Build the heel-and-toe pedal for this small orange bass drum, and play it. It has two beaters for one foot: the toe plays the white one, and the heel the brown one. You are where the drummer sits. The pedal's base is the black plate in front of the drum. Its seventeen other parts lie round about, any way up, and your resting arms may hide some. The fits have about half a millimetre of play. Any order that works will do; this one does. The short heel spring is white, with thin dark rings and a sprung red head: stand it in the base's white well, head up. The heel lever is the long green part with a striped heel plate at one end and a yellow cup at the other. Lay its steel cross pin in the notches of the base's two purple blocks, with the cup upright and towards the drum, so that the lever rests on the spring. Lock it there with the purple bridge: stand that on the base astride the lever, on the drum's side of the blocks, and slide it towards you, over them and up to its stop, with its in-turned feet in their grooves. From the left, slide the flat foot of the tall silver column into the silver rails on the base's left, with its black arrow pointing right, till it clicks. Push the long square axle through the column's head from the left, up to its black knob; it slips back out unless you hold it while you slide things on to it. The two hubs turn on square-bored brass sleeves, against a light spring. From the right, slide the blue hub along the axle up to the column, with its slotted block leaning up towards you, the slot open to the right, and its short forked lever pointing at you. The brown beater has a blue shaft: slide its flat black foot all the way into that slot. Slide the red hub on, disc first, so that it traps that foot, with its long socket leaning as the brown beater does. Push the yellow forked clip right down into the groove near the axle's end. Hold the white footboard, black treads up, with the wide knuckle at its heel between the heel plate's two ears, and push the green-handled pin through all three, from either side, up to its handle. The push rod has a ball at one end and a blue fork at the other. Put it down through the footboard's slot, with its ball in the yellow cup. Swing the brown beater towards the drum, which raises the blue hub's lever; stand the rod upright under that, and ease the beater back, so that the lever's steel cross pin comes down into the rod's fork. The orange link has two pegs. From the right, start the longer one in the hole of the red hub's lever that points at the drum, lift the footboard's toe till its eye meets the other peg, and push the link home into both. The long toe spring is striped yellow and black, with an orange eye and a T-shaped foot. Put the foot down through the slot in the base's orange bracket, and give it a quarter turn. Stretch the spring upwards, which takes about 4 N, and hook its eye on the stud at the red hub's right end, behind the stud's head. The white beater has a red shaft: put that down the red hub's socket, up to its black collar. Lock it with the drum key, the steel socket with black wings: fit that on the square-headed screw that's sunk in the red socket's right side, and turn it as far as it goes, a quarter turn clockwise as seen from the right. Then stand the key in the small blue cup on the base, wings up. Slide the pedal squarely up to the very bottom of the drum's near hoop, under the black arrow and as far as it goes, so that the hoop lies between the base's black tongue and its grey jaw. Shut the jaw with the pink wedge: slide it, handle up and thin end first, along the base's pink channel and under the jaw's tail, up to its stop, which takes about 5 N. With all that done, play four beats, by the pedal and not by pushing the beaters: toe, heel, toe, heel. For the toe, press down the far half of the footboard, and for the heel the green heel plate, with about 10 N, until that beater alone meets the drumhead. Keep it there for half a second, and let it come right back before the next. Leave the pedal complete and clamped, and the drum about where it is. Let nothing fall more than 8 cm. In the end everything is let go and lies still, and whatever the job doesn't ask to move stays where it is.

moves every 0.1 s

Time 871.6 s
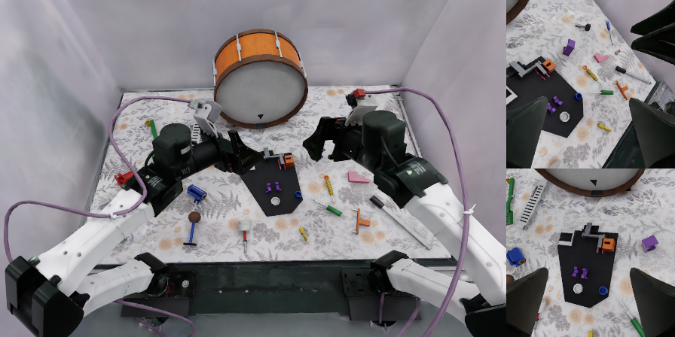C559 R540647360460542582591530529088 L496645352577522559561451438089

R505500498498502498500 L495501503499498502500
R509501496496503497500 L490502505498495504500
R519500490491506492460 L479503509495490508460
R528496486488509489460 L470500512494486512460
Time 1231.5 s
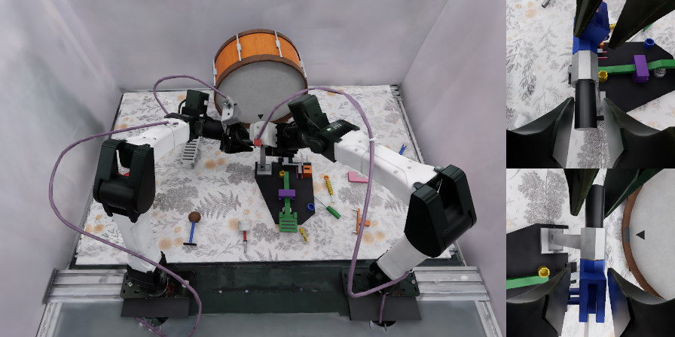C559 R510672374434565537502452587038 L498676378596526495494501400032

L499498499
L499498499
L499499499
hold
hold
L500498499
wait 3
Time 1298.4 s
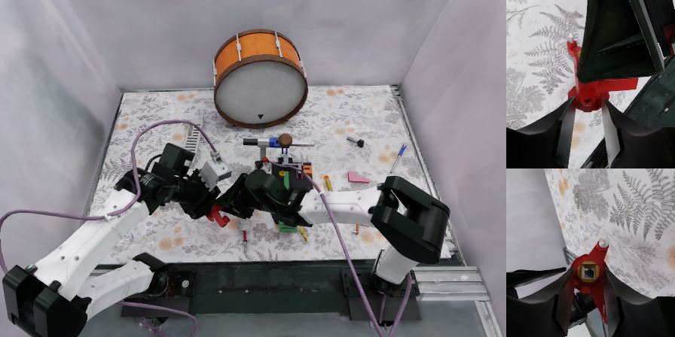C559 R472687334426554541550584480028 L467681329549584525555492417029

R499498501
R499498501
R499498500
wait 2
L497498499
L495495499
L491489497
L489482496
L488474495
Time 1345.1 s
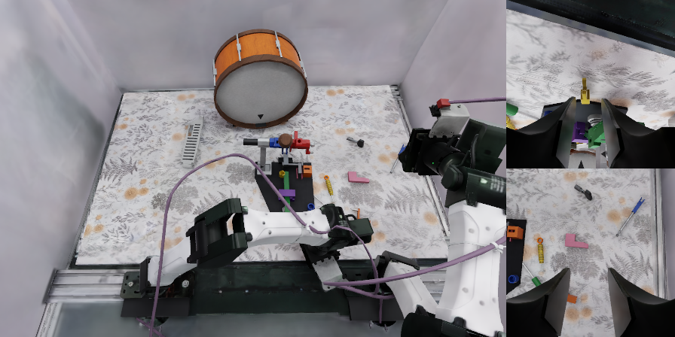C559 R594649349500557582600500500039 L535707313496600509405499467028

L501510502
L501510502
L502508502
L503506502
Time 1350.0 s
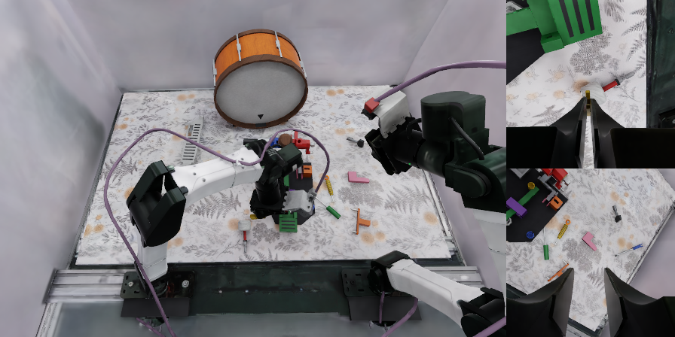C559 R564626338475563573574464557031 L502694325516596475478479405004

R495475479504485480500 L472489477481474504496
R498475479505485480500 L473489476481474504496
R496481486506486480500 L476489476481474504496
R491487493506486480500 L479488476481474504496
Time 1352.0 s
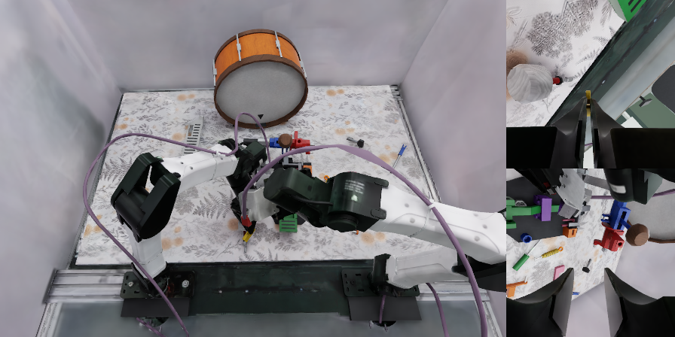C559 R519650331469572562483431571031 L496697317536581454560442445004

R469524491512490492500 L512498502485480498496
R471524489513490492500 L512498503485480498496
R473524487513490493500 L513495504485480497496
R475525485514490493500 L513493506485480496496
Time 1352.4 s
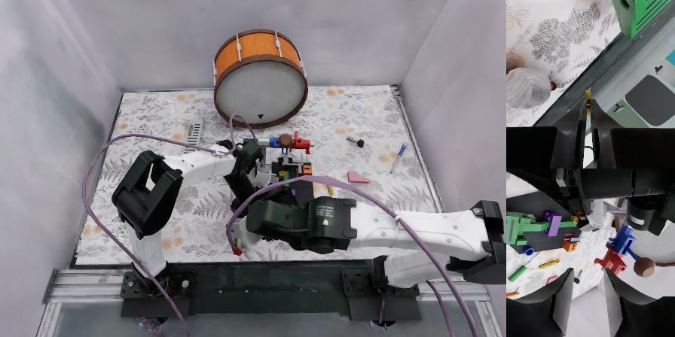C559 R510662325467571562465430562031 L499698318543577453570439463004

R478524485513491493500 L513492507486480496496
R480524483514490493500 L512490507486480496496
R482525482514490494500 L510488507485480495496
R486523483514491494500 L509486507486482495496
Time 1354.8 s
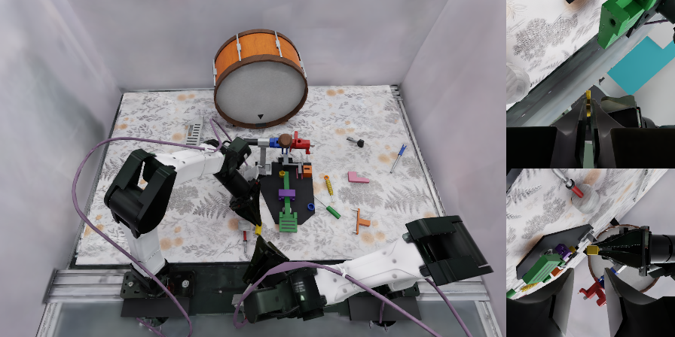C559 R502688305458561567432430522031 L502693321561565454573432500004

R501498502
R501498501
R500498501
hold
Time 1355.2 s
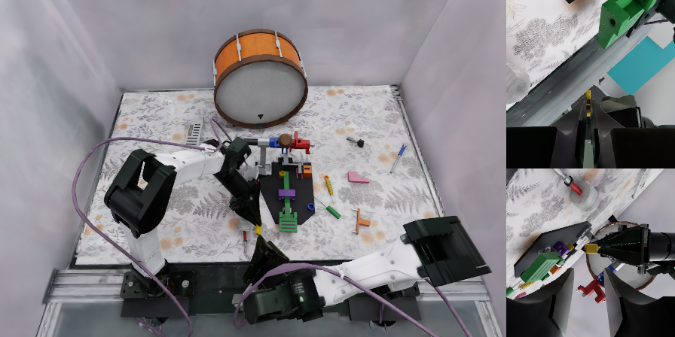C559 R502687305459560568432429521031 L502693321561565454573432500004

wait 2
R500500501
R499502502
R498503504499501500500
R496504506
R496504505
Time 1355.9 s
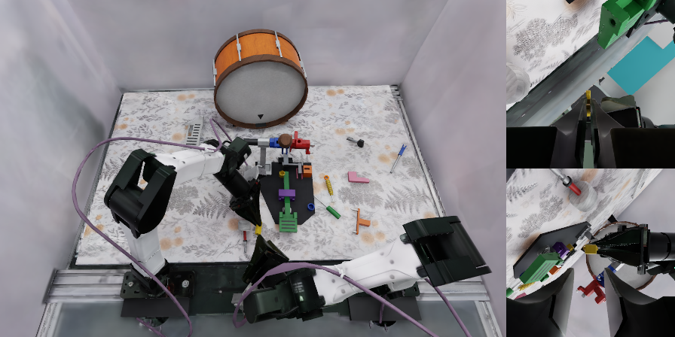C559 R502687306458560569433429521031 L502693321561565454573432500004

R496506506
R495508505499500498500
R495510504
R495511505499499497500
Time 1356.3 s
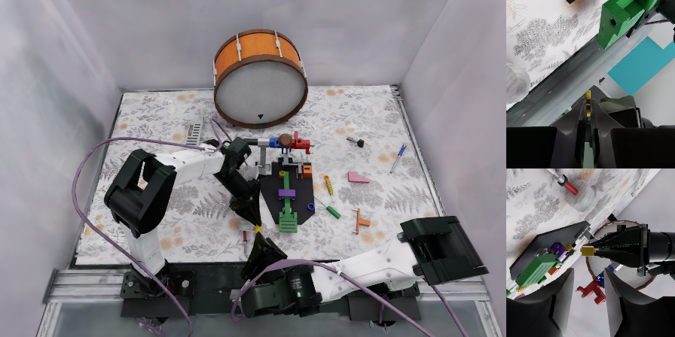C559 R501688308459559570433429521031 L502693321561565454573432500004

R494511505498499497500
R495510504498499498500
R495511504497499498500
R494513503497499497500
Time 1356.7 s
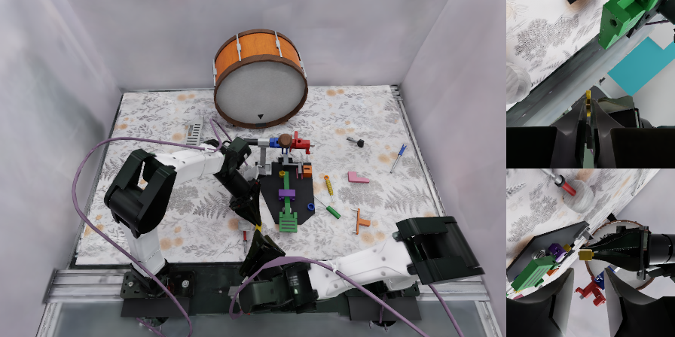C559 R500688310460559570433429521031 L502693321561565454573432500004

R495512503497499497500
R494513504497499497500
R493512503496499498500
R493510502496499499500
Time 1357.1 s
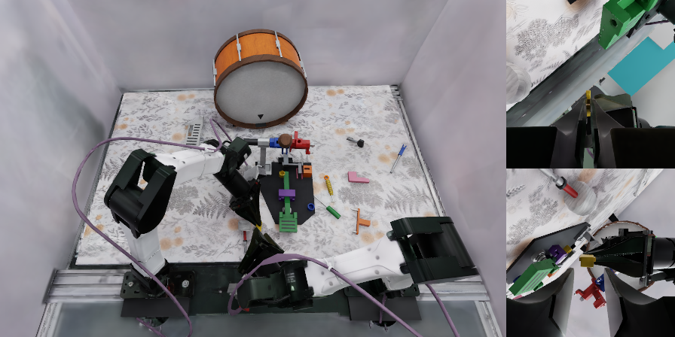C559 R500690312461559571432430522031 L502693321561565454573432500004

R493510501496499499500
R493509500497498499500
R494508499497498499500
R495508499497498499500
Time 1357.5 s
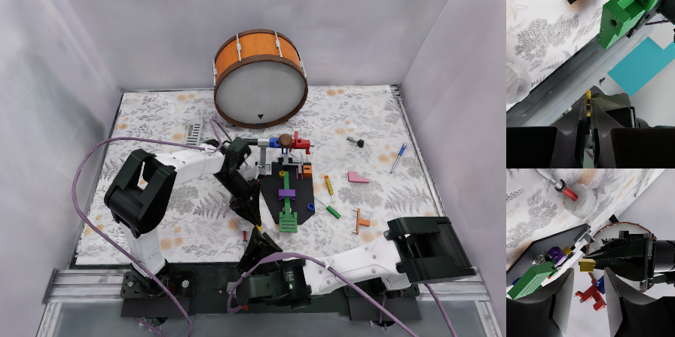C559 R499691312461559570432430521031 L502693321561565454573432500004

R496508499497499499500
R496508499497499499500
R497508499497499499500
R497506498497499499500
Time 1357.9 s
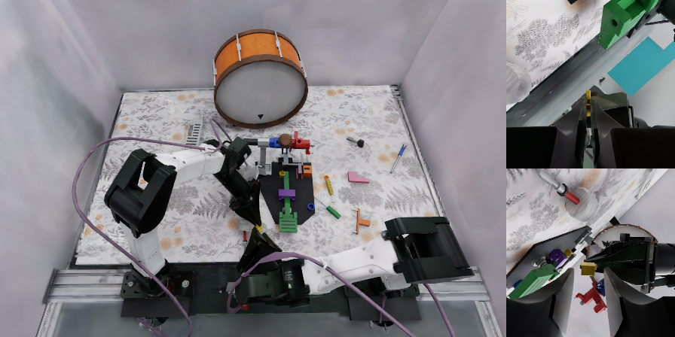C559 R499692312461561569431431522031 L502693321560565454573432500004

R497503498
R498501499
hold
hold
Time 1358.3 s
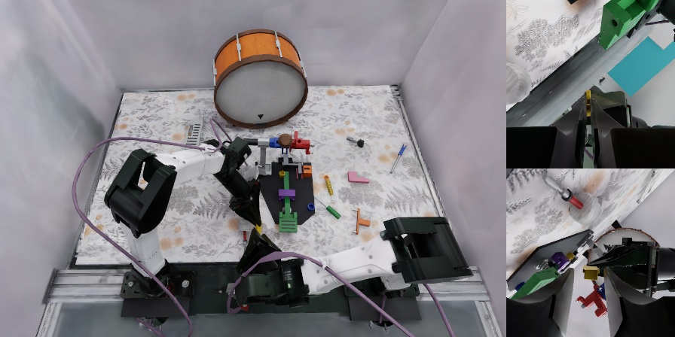C559 R498693312461562568431432523031 L502693321560565454573432500004

R499498500
R499498500
R499498500
R499498500
R499498500
R499498500
R499498500
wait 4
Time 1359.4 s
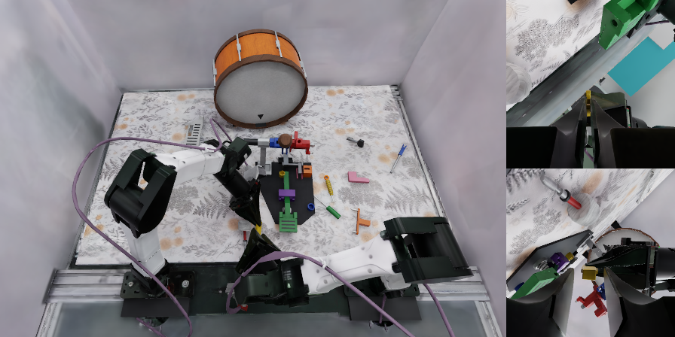C559 R498693312461562568431431523031 L502693321560565454573432500004

R500500500500500500469
R500500500500500500469
R500500500500500500482
R500500500500500500488
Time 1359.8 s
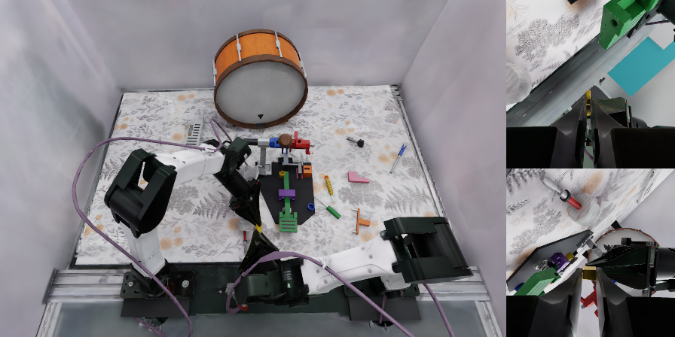C559 R498693312461562568431431523014 L502693321560565454573432500004

R500500500500500500488
R500500500500500500488
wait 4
L500500500500500500514
L500500500500500500513
L500500500500500500512
hold
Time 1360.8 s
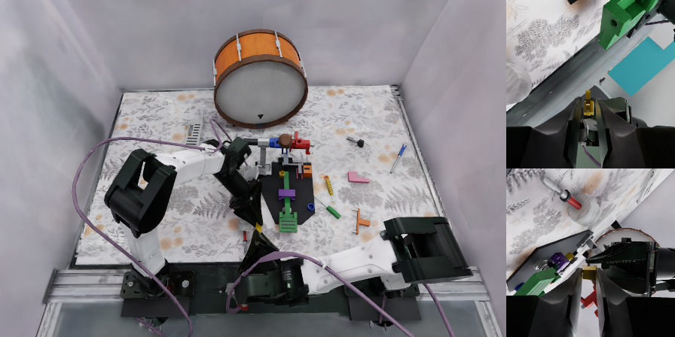C559 R498693312461562568431431523014 L502693321561565454573432500016

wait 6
L499500500
L498499501
L496497502
L495496503
L493494503
L491492502
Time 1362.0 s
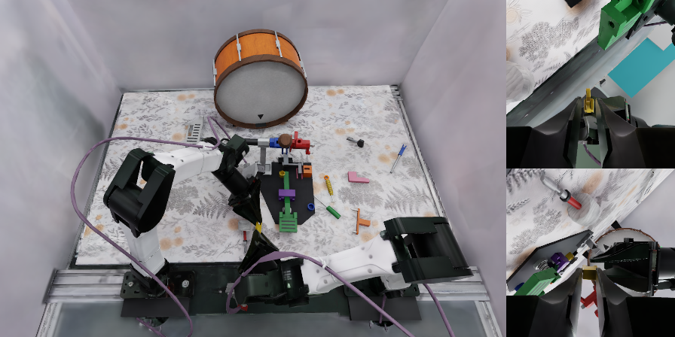C559 R498693312461562568431431523013 L501693323561565456573431499016

L488489503
L486486504
R504496500497501499490 L484484505
R508493500494502499490 L482484504498502502500
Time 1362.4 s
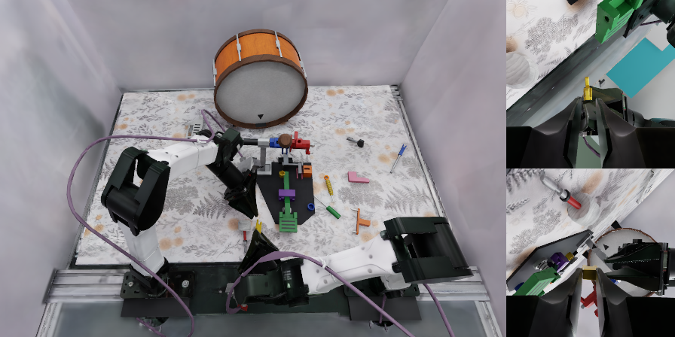C559 R498692312461562568431432523013 L498688327562565457572431499016

R520486499488505497490 L484487500498502502500
R533478499483507497490 L486491497497502503500
R530480498485507498490 L490496494497502503500
R537481498483508497490 L491497492500503503500
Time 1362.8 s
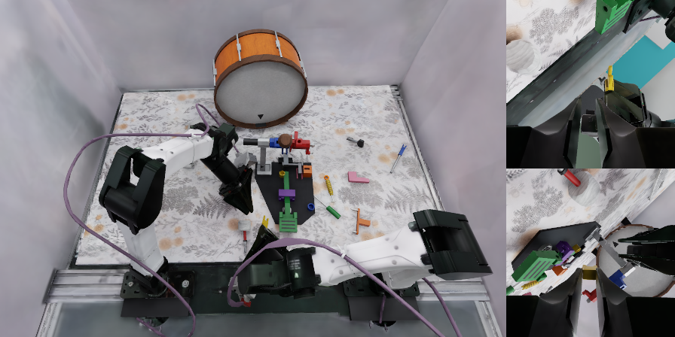C559 R503685313464569562432435534013 L495686328562565456572431498016

R543488497481509493490 L492499492503504503500
R540495498483508492490 L492500492503503503500
R537494506481510493490 L487500490509505503500
R532496512479511493490 L483499487515507503500
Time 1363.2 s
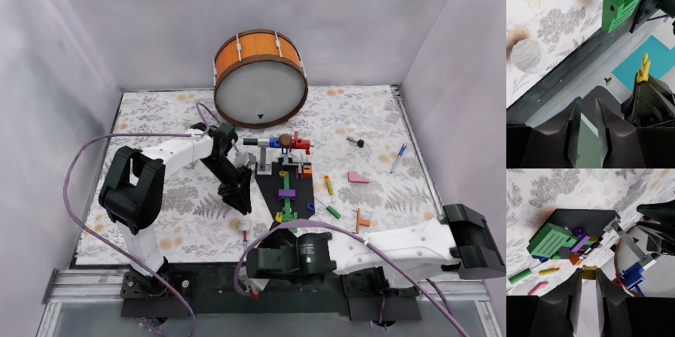C559 R512681315473580554433444548013 L493687328559568457573432493016

R529499521475512493490 L477500485521509503500
R527499525474512494490 L475501486525510504500
R524500522473509496490 L475505490526511505533
R522501519472507497490 L475508492527511506533
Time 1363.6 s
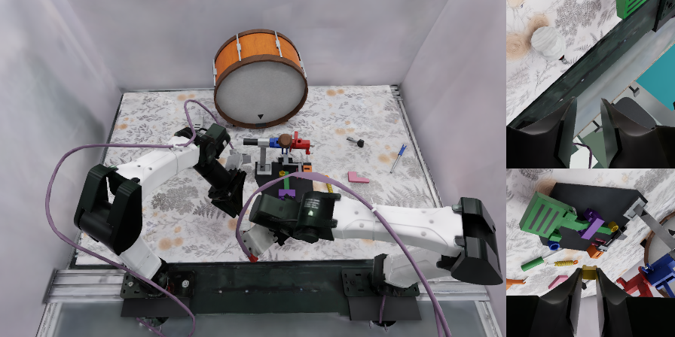C559 R519678327481589541444456570013 L487685325555578470573437473037

R522501517472506499490 L477511496527510506523
R523500516472505502490 L480513499527510507500
R523497513472505505490 L490514507527510507500
R522494511473505508490 L498515515528510507500
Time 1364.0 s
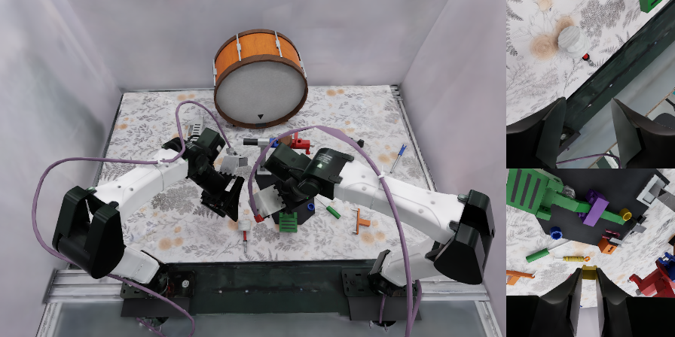C559 R525675337482595526454469583013 L482687325550585484573448455049

R521491510474505511490 L505515521528508506500
R521489509475505514490 L509513525529507506500
R521486507477505517490 L513508528530505504500
R520484506478505519490 L517504530531505503500
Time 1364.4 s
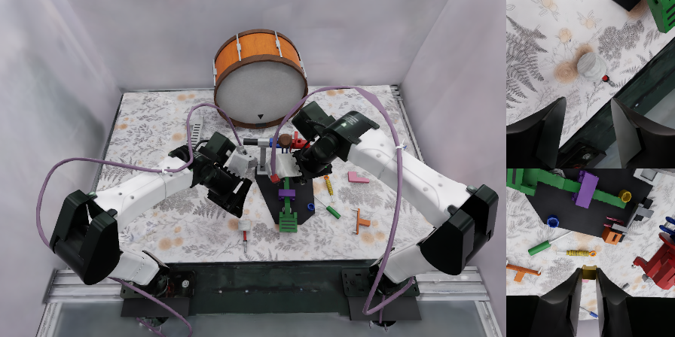C559 R536669348471595511471480594013 L485690331545589503570468436049

R516482507480505521490 L519499531532503502500
R513480508482505523490 L520495531532502500500
R503484514483505523490 L521490530532500499500
R493487518484506524490 L522485529531499497500
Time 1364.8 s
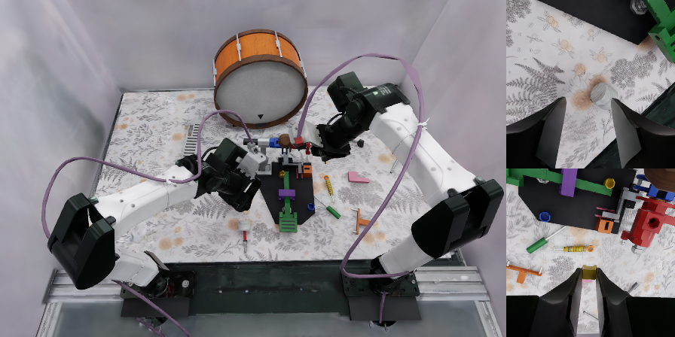C559 R543663358455589507486485598013 L491690338545586525567486427049

R486492513486503520490 L518486524525499497500
R483495515487503519490 L518483522524498496500
R483495518487504519490 L517481520524497496500
R485493519488505519490 L516482517522497496500
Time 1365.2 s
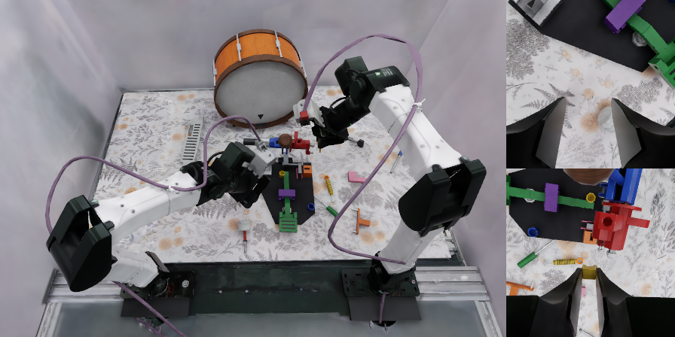C559 R541662368443582504493490599013 L497687343547579540566499425049

R489496522488506519490 L520475516525497493500
R490497520487507519490 L522469517527495491500
R489496513488506517490 L524462515529494489500
R489496506489504515490 L526455514530493487500
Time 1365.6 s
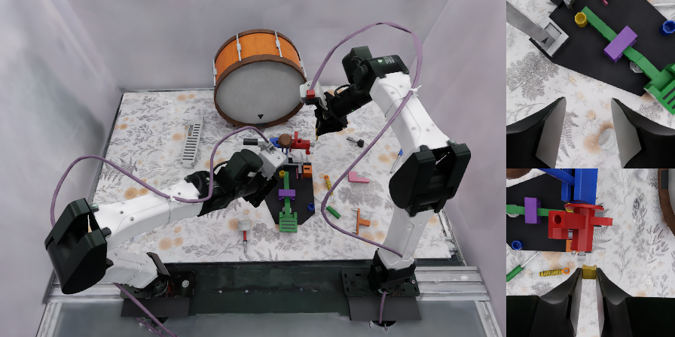C559 R542662378435576505501494600013 L504681346551566556566512426049

R489496496491502511490 L524450512530491484500
R489494492492501509490 L521448509529489482500
R489494489493500508490 L517445505527488480500
R490496489493500508490 L514442502526487479500
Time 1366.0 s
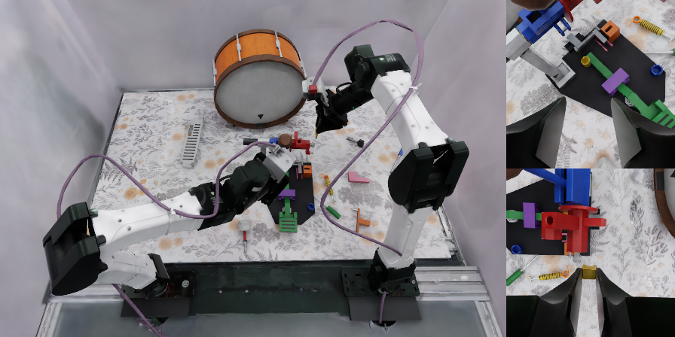C559 R542662380433574505503495600013 L511671347555547569570519431049

R491497489493500507490 L516442504524485477500
R491497489493500507490 L518444506523484476500
R492498490494500506490 L522454511520483476500
R494499492495500505490 L524466513517484478500
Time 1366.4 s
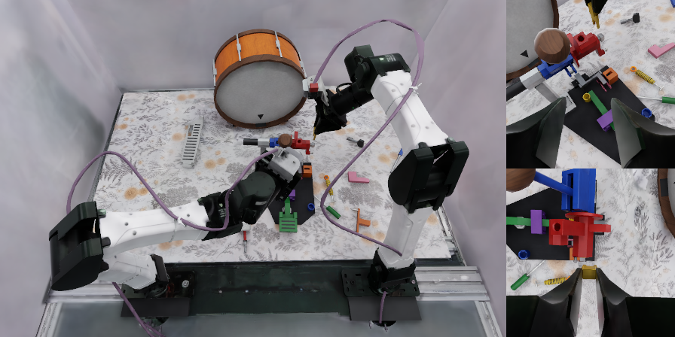C559 R540661378430571503503499600013 L520659348553520582580519444049

R496500495497499503490 L523472513514485480500
R498502496 L515470509511489482500
R500503498 L513465506510490480500
R501503499 L511467504509491481500
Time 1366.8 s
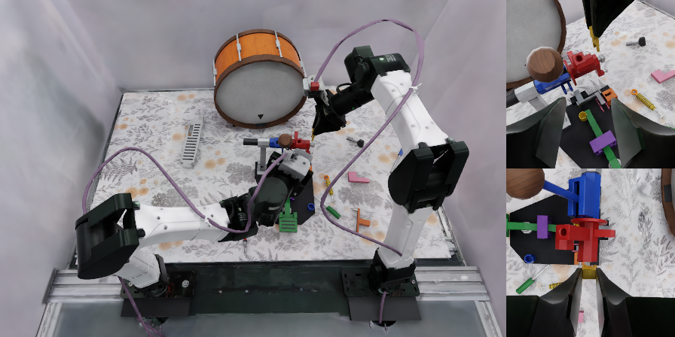C559 R539660377428569501503501600013 L525657351547508588587516453049

R501503500 L513473502508491482500
R501503500 L512480501506492485500
R501502501 L509481500505493486500
R501502501 L506480499505494487500
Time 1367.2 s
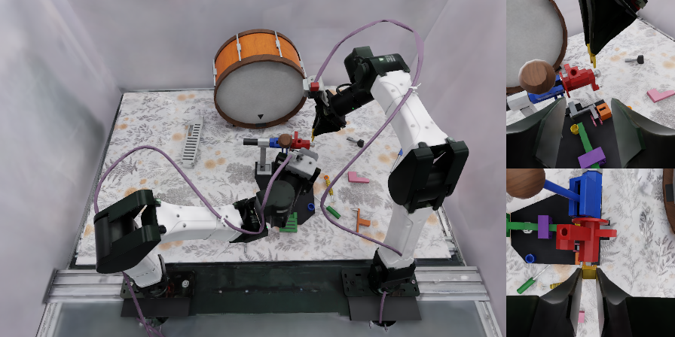C559 R539661377428569501503502600013 L529655352542500591590511458049

R501502501 L506481498505494487500
L507485497504494487500
L507487497504495488500
L504487497503496490500
